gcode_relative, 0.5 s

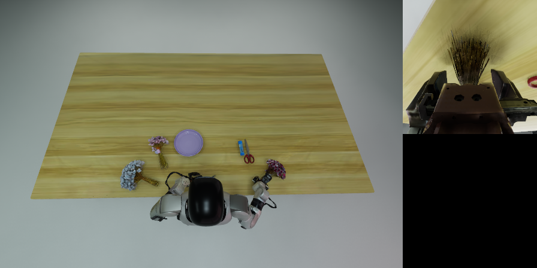R 149 -354 32, 35 -38 -86, 74 67 0, 59. L 148 15 20, 16 -62 -77, 97 26 0, 80. Camera -35 16 1167, 40 0 -92, 0 -100 0

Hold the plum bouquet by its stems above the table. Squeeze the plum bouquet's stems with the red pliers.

T1 G91 G1 X-0.6 Y0.0 Z-11.7 A0.0 B0.0 C0.0 S58.0
T2 G91 G1 X0.4 Y1.2 Z-9.3
